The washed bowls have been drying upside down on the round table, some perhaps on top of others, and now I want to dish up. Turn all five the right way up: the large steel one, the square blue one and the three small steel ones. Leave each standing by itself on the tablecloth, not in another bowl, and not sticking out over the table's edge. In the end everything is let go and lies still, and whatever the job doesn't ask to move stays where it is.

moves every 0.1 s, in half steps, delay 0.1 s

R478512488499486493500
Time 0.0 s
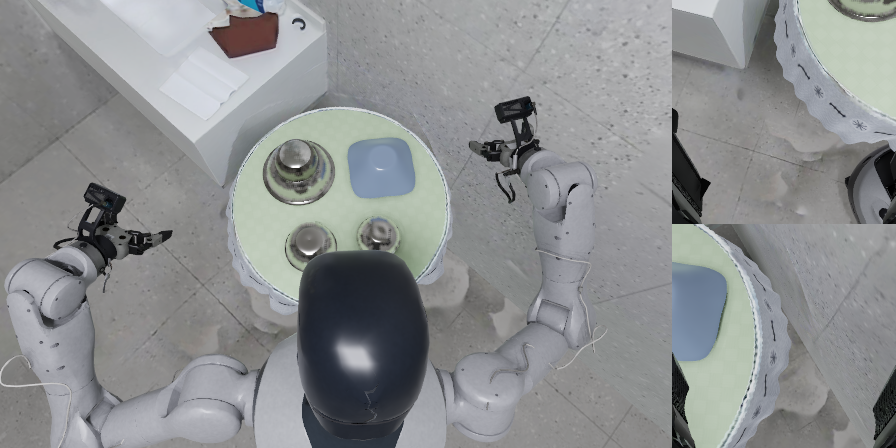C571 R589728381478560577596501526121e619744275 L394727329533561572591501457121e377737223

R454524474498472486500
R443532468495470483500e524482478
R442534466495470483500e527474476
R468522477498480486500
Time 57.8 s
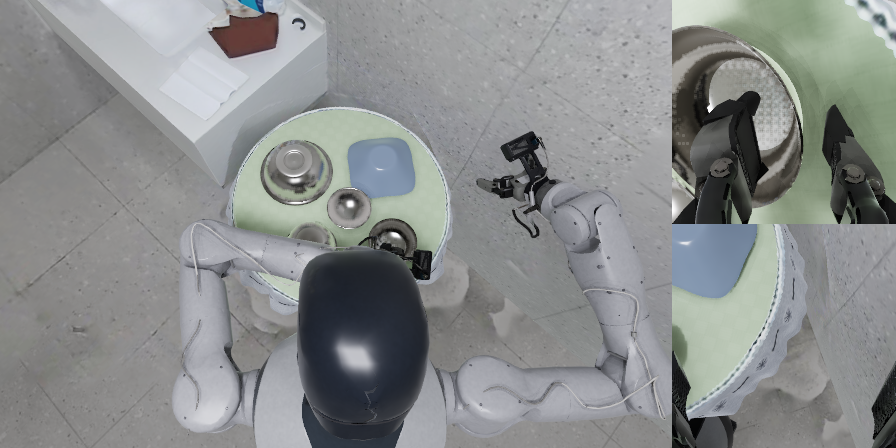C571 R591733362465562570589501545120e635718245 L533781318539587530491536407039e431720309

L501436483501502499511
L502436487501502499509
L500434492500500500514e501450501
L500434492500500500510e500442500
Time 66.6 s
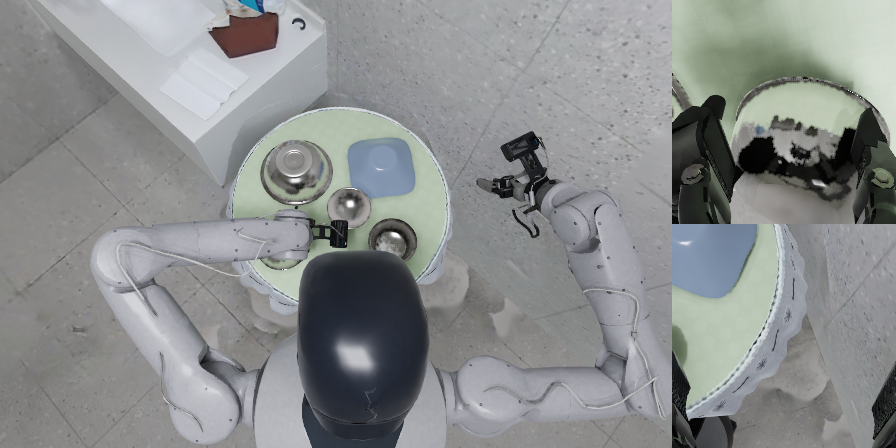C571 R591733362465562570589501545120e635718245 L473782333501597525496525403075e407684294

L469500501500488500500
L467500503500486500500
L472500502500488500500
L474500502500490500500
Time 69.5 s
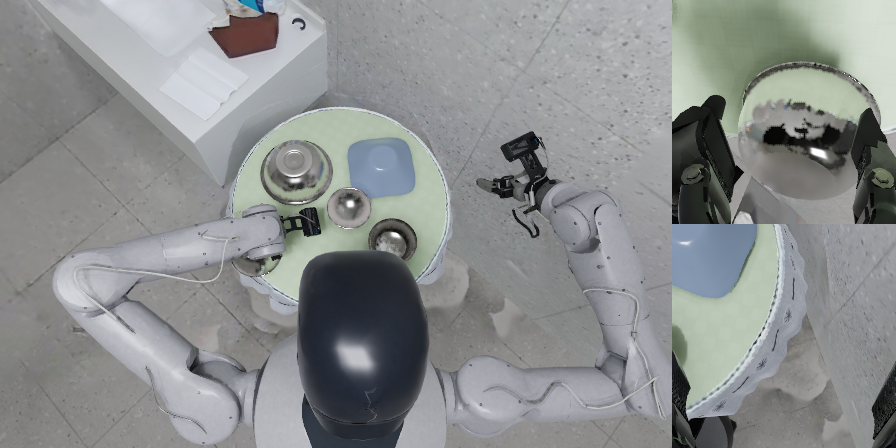C571 R591733362465562570589501545120e635718245 L457774331496597523522523405075e394684284

L494478503490480468500
L493482501490480468500e451538458
L490482501493480469500e454542455
L487486495490480468500
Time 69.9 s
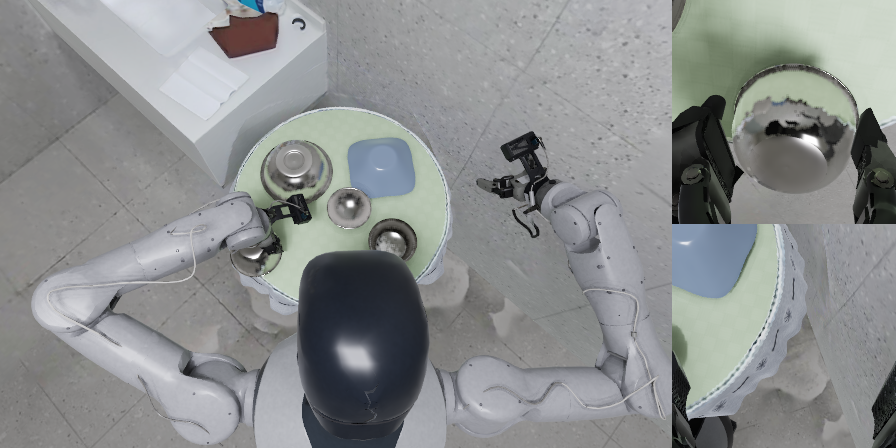C571 R591733362465562570589501545120e635718245 L456769331514598517538510408075e386689276

L485486495490480468500
L482486495490480468500
L480488493489480467500
L478488493487480468500
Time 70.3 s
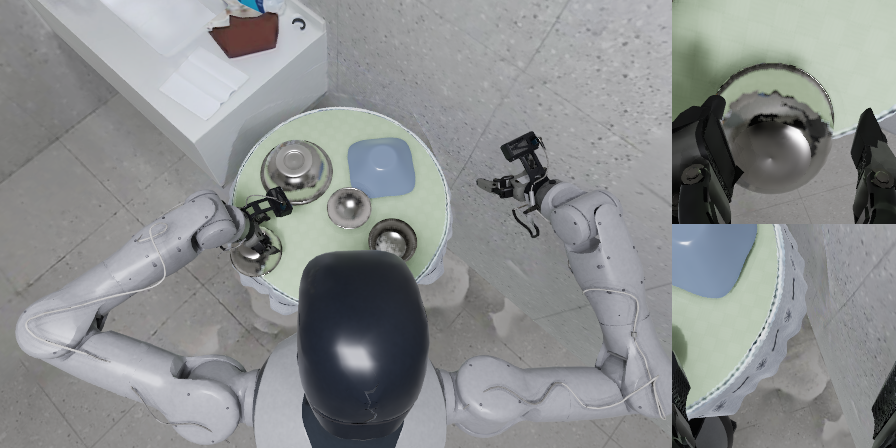C571 R591733362465562570589501545120e635718245 L454767329532594513549496413075e379695267

L473490492489480470504
L473490492490482471500
L482494495494488481500
L483494496494488481500
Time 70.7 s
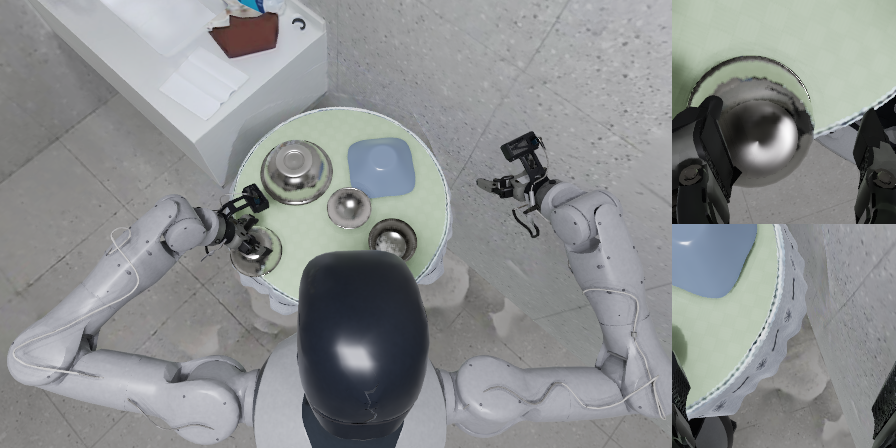C571 R591733362465562570589501545120e635718245 L450765327550586511556477421078e374701256

L481490491491486476500
L479496495494486481500
L480496493494486481500
L479492489491486476500
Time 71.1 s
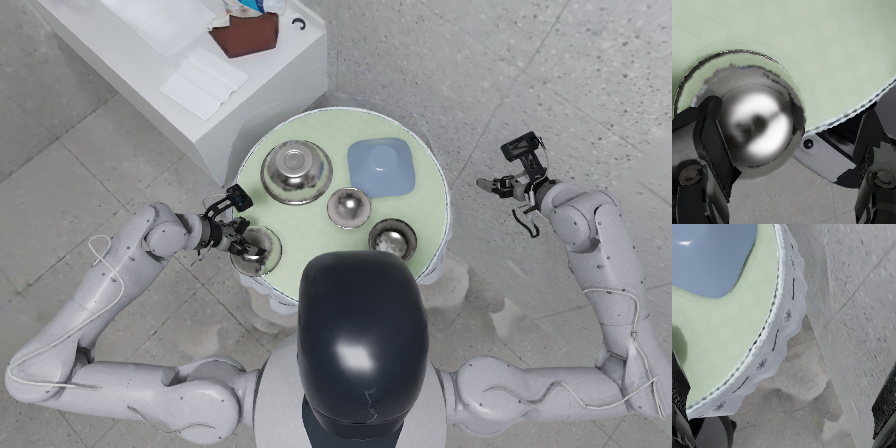C571 R591733362465562570589501545120e635718245 L447763325562578512559464428078e372706248

L478496493492488483500
L478498493492486483500
L478496491491484476500
L478500493492486480500
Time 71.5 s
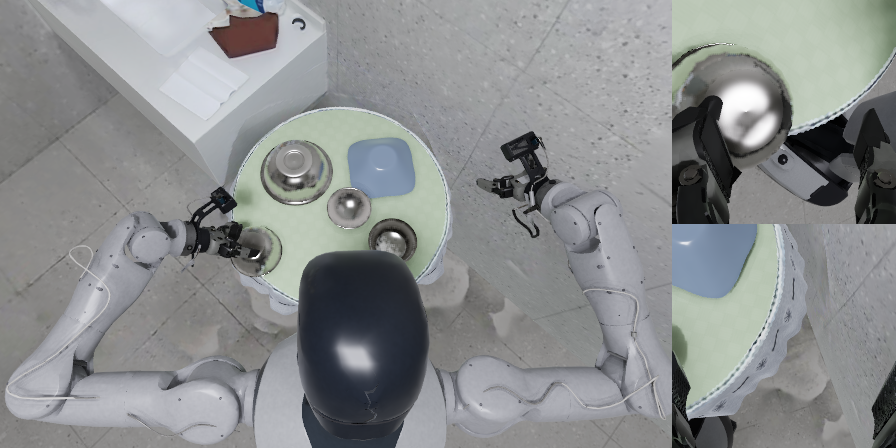C571 R591733362465562570589501545120e635718245 L443761323572568513559451436078e371710241

L478502493492488480500
L476502489491486476500
L476506492492486483500
L479506492492486483505
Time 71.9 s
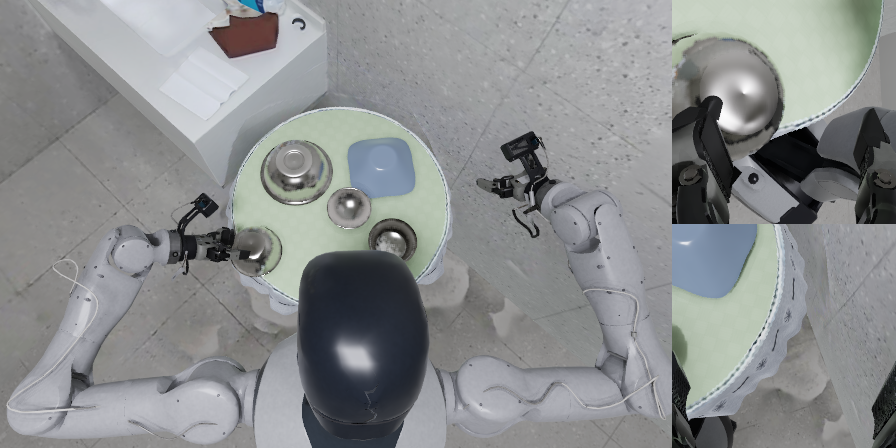C571 R591733362465562570589501545120e635718245 L439761321580557517556439444078e371713235

L478504491491486476505e503498473
L478510493492488480500e502494479
L478516493492486483500
L479514492492486480500
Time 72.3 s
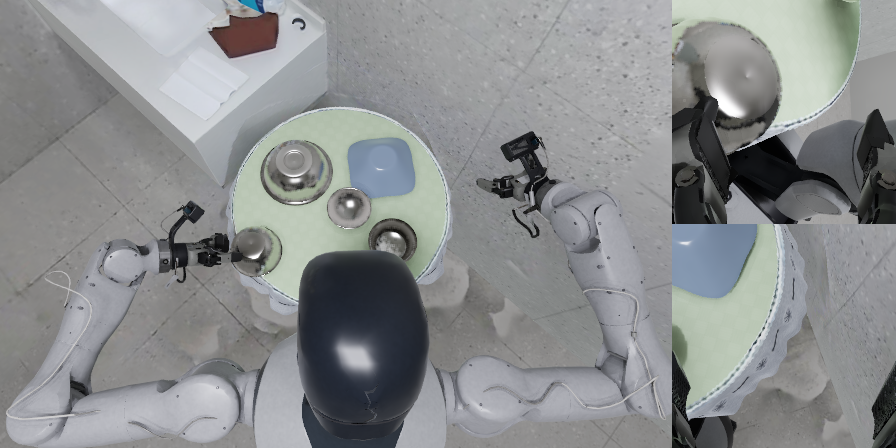C571 R591733362465562570589501545120e635718245 L436762319586546521550428452082e371714230

L478518491491488481500
L479520492491488481500
L479522492492486480500
L479524492491486481500
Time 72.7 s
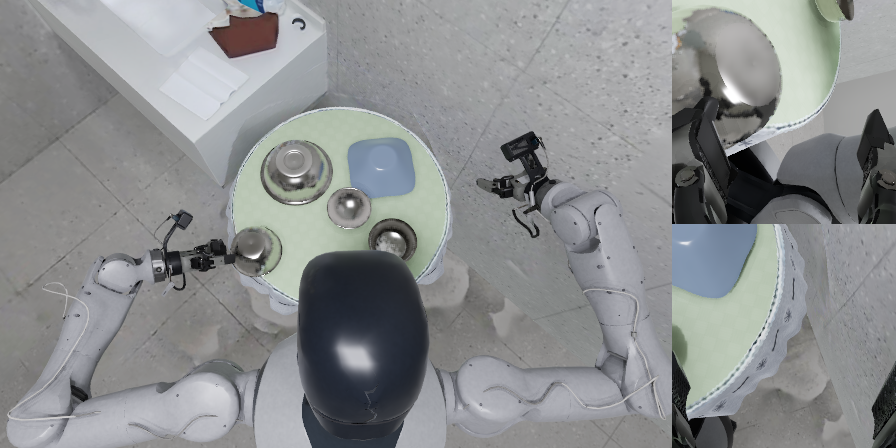C571 R591733362465562570589501545120e635718245 L433764318590536526544420459082e371714228

L479524492490486480500
L480524493491486478500
L482526492491488481500
L485526492491488481500
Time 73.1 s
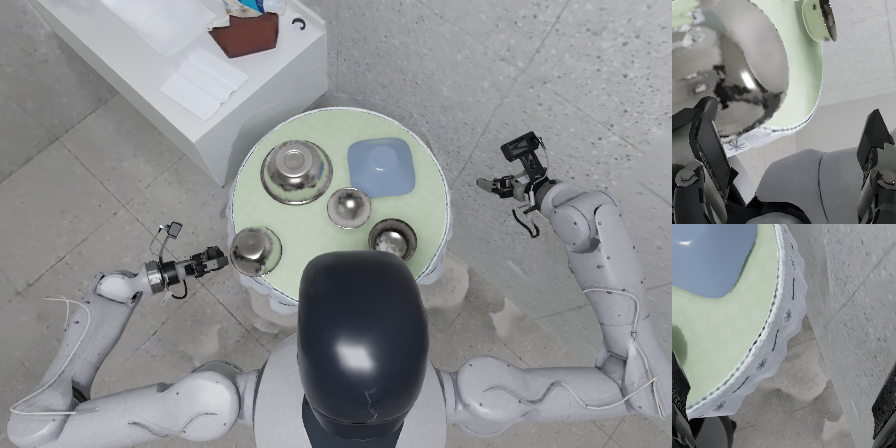C571 R591733362465562570589501545120e635718245 L429768316592522534533411468082e372714227

L486526494490486480500
L488528492489488483500
L488526492492490483500
L489522494492490483500
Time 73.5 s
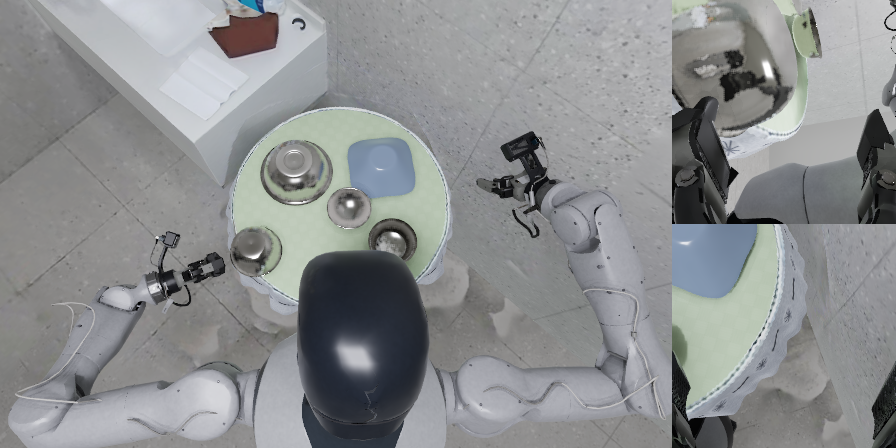C571 R591733362465562570589501545120e635718245 L427772315591510541522406476082e371714229

L492524494491490484500
L493520495492492488500
L494514500496492490505
L496510501498494489505
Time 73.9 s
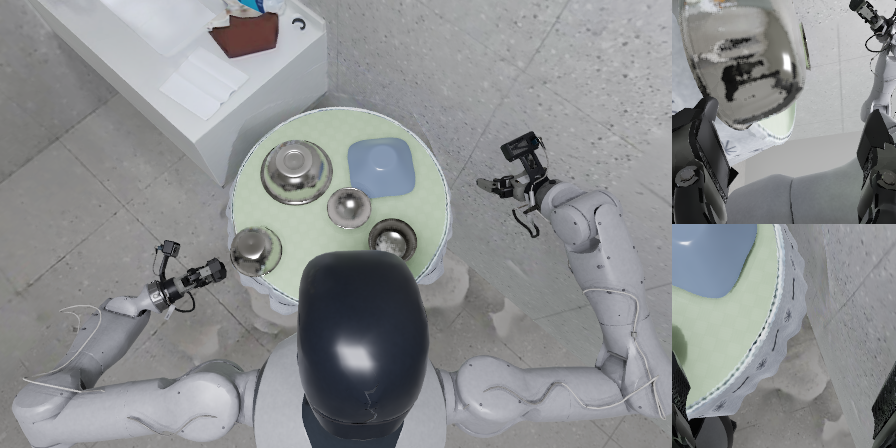C571 R591733362465562570589501545120e635718245 L426776314588503547513402482083e371715232

L496510501498492489500
L494510503496492490500
L494510503496494490500e508540473
L496508501498496491500e513548464
